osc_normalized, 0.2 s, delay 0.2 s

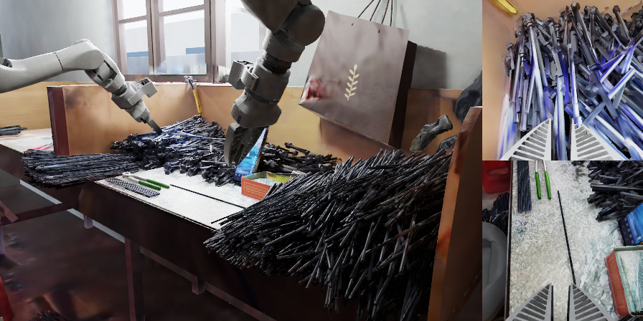R 564 -263 128, 7 53 -85, 99 -13 0, 17. L 781 355 108, 71 21 -67, -8 -92 -38, 19. Camera -34 -857 314, 71 67 -22, 69 -72 0

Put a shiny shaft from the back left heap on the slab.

[0.000, 0.000, 0.000, 0.000, 0.000, 0.000, 0.70, 0.002, 0.005, -0.007, 0.000, 0.000, 0.000, 0.69]
